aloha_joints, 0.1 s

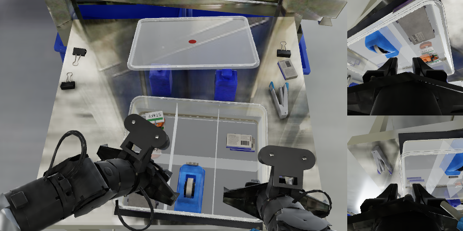R joints 66 71 -40 -39 57 93, 196 -142 106, 57 -2 -82, 10 99 4, 27. L joints -51 79 -48 10 34 -24, 228 59 101, 42 -31 -85, 55 83 -4, 28. Camera 7 -14 705, 49 6 -87, 4 -100 -5
[-0.885, 1.381, -0.841, 0.172, 0.593, -0.421, 0.37, 1.155, 1.248, -0.698, -0.679, 0.999, 1.626, 0.36]

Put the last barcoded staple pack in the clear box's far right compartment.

[-1.025, 1.257, -0.698, 0.583, 0.749, -1.161, 0.36, 0.932, 1.271, -0.745, -0.621, 0.903, 1.317, 0.37]
